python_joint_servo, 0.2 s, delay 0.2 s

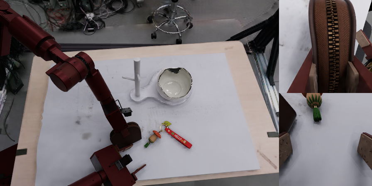R joints 138 -88 -125 -80 -24 44 43, 432 -148 16, 81 8 -58, 10 -100 0, 73. L joints 1 99 -5 -55 -67 46 -58, 438 -57 60, 9 -56 -83, -5 -83 55, 18. Camera 398 -234 736, 21 37 -90, 88 -48 1
right.servo_j([2.405, -1.527, -2.175, -1.397, -0.418, 0.761, 0.742])
right.gripper.move(0.073)
left.servo_j([0.011, 1.729, -0.095, -0.954, -1.176, 0.806, -1.016])
left.gripper.move(0.018)

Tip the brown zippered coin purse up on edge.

right.servo_j([2.330, -1.516, -2.178, -1.526, -0.430, 0.815, 0.718])
right.gripper.move(0.074)
left.servo_j([0.011, 1.729, -0.095, -0.953, -1.176, 0.807, -1.013])
left.gripper.move(0.009)
